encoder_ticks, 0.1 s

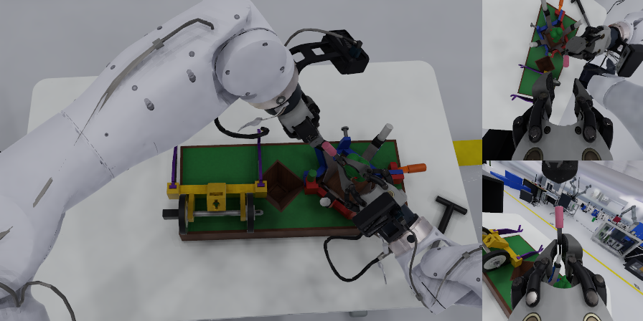R joints -2 -36 -49 -117 -19 47 -48, 440 -118 279, 79 58 18, 48 -77 42, 7. L joints -24 -76 17 -70 -36 -17 -68, 458 -53 371, -3 -46 -89, -91 -35 21, 34. Camera 139 72 1019, 39 -2 -92, -6 -100 0
2026,1638,1488,722,1834,2586,1500,7,1778,1179,2242,1257,1633,1849,1271,34

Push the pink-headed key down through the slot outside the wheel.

2004,1623,1512,724,1851,2603,1489,0,1776,1178,2245,1257,1630,1848,1273,34
